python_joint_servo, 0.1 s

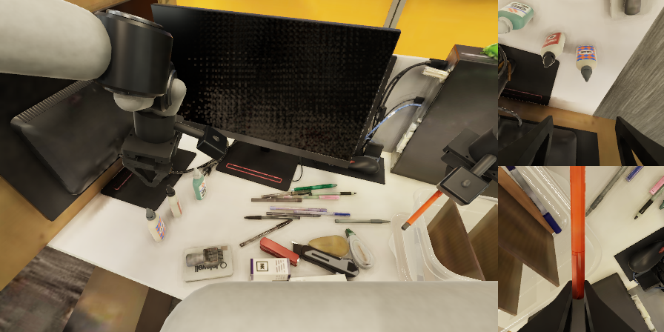R joints -84 96 -88 -121 -19 -18 -56, 355 -314 185, 18 1 -98, 77 61 15, 9. L joints -116 59 -108 -123 18 47 -64, 360 224 219, 1 26 -97, -100 3 0, 55. Torso joints 560. Base. Camera 61 60 538, 69 0 -72, 0 -100 0
right.servo_j([-1.472, 1.680, -1.544, -2.109, -0.328, -0.321, -0.969])
right.gripper.move(0.009)
left.servo_j([-2.018, 1.021, -1.886, -2.140, 0.318, 0.826, -1.124])
left.gripper.move(0.055)
torso.move(0.560)
base.move(0.000, 0.000, 0.000)

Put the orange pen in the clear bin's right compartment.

right.servo_j([-1.472, 1.699, -1.529, -2.064, -0.390, -0.456, -0.928])
right.gripper.move(0.004)
left.gripper.move(0.056)
